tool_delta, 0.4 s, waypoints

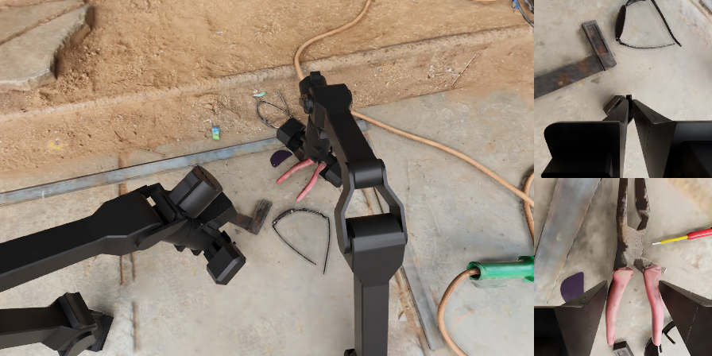R 103 706 365, -1 100 0, 71 0 -70, 55. L -79 656 164, 48 88 2, 59 -30 -75, 4. Camera 732, 0 90 43, 100 0 0

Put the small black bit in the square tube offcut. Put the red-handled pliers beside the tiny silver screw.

R500497516501500503460 L486498506500500502496
